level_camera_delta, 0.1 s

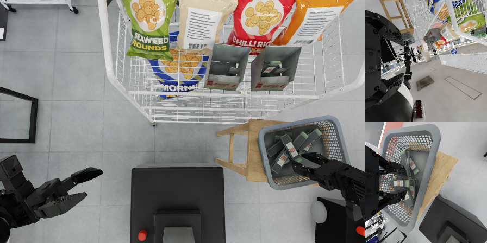R 451 760 -54, -14 95 27, -88 0 -47, 42. L -182 512 -86, 94 -16 31, -3 -92 -39, 94. Camera 697, 3 99 11, 100 -3 0

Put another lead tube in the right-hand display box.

R500500500500500500498
